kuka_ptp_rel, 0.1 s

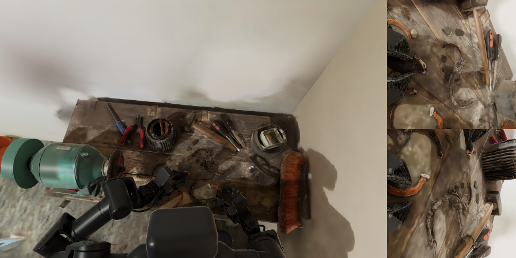R joints 53 -12 -2 -146 3 31 21, 281 -164 15, 73 37 -58, 45 -89 0, 29. L joints -11 45 -34 -141 56 64 19, 342 16 52, 47 -55 -69, -77 -64 -1, 22. Camera 62 -35 1154, 42 -1 -91, -3 -100 0

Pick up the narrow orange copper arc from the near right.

R: PTP_REL {A1 -0.05, A2 -2.17, A3 0.14, A4 0.30, A5 -1.91, A6 -0.22, A7 -1.86}
R: GRIP(27.6)
L: PTP_REL {A1 6.64, A2 0.01, A3 5.35, A4 -1.50, A5 2.36, A6 -2.23, A7 5.82}
L: GRIP(0.0)
